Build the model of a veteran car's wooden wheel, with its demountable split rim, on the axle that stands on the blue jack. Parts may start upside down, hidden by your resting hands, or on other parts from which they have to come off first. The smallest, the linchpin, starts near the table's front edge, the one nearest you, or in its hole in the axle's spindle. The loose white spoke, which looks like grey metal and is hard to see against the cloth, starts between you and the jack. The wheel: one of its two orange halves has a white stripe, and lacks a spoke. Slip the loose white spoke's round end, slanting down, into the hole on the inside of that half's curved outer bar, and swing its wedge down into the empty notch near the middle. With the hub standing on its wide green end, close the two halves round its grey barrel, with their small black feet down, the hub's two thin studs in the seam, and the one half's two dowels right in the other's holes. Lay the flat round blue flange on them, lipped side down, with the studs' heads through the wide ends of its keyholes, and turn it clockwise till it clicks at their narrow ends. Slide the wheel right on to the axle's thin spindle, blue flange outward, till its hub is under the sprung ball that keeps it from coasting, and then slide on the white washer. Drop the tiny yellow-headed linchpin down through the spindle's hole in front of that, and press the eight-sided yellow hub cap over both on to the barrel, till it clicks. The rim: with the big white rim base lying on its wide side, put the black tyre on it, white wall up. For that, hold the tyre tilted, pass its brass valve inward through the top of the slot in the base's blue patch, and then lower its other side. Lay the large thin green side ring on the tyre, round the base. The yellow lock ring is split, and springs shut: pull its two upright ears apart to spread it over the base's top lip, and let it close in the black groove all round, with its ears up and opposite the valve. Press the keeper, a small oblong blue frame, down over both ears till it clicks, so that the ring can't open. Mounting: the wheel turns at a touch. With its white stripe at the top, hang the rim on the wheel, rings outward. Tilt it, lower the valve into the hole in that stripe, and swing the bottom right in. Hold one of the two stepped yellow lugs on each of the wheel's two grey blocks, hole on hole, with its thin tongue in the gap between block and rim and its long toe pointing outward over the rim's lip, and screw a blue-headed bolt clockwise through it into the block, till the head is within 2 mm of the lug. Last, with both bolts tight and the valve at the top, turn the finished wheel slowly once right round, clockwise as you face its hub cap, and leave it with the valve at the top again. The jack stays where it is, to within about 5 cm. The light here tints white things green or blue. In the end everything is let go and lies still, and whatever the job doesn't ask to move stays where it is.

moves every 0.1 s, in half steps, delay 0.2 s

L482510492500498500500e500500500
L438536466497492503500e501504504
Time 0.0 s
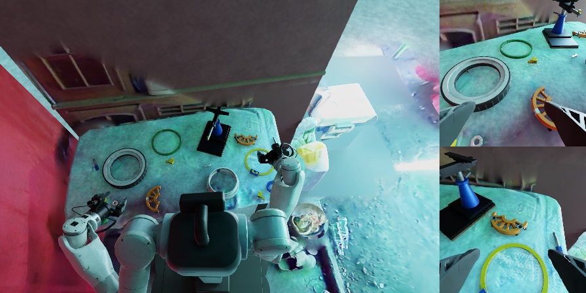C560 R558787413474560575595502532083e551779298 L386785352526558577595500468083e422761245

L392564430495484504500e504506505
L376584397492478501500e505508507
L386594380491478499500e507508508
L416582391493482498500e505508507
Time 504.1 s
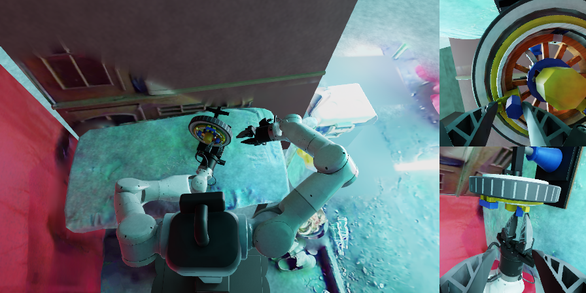C560 R522762412418556514555583494045e590683341 L498785425532502595406492532029e410750340

L494500502478496436500
L496500501480498435500
L498500501480498435500
L496500501480498437500
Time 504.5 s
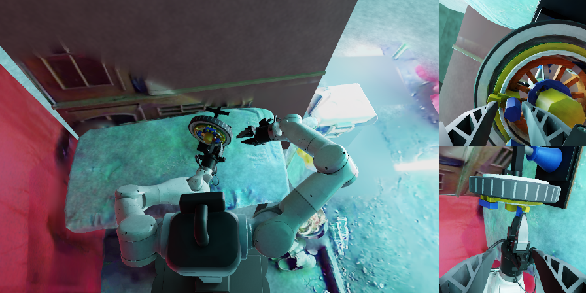C560 R522762412418556514555583494045e590683341 L498786425531502595414543527029e410756335

L498498501480498435500
L496500501478498436500e516546447
L498498501480498435500e522548440
L498502501479496433500
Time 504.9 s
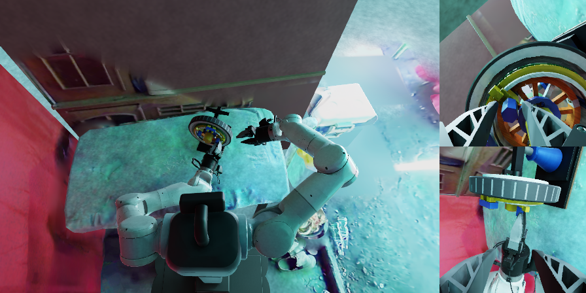C560 R522762412418556514555583494045e590683341 L498786425532502595445582516029e412762328

L498500501478498436500
L498500501478498436500
L498498501480498435500
L500498500480498435500
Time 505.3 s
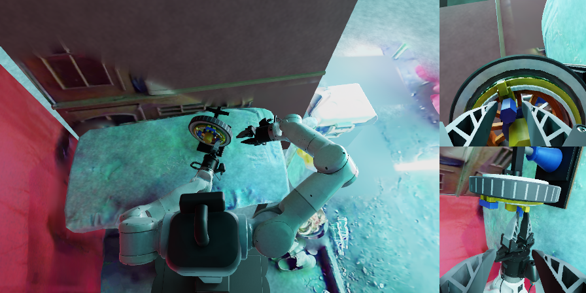C560 R522762412418556514555583494045e590683341 L498786425531503595491600500029e417771317

L496498501480498435500
L498496501480498435500
L496498500480496435500
L497498499490498461477
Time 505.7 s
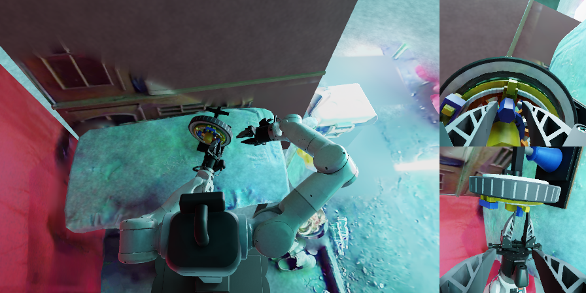C560 R522762412418556514555583494045e590683341 L498786425532503595539591484029e423775309

L498498501498500490477
L497498503500500500488
L498500501500500500491
L498500501500500500491
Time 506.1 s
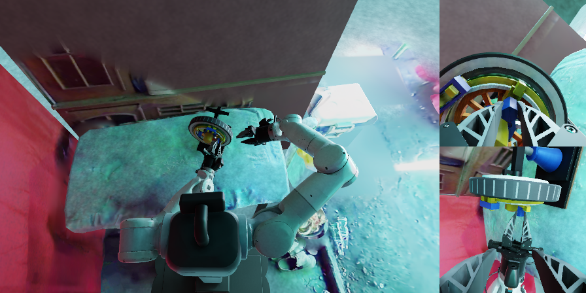C560 R522762412418556514555583494045e590683341 L498786425531502595559578479017e426777305

L498500501500500500491
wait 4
L500506500505500513490
L502514499508500527490
L502516499509500531490
L501516502509500531490
L501516502509500531490
